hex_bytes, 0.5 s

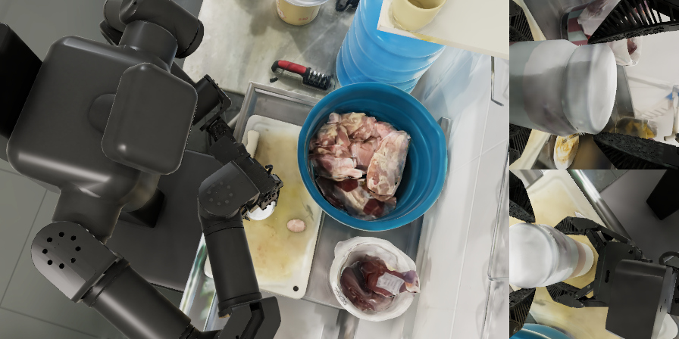R 8 1118 208, 4 100 0, 77 -3 64, 76. L 24 1207 192, 46 34 -82, -87 0 -49, 78. Camera 1314, 0 97 25, 100 0 0

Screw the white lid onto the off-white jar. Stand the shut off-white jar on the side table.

7D98127FD7EE8179396707F27F78027FE7F780165D
